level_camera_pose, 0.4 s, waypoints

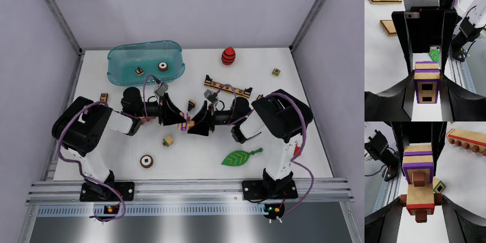R 24 765 391, -100 0 -2, -2 53 85, 54. L -4 729 412, 100 1 1, 1 -51 -86, 31. Camera 872, -1 88 48, 100 1 0
R506691348400500498498553585054 L499682353600501501501449414031

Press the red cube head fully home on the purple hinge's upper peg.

R506691348400501498498553585040 L499682353600501501501449414052
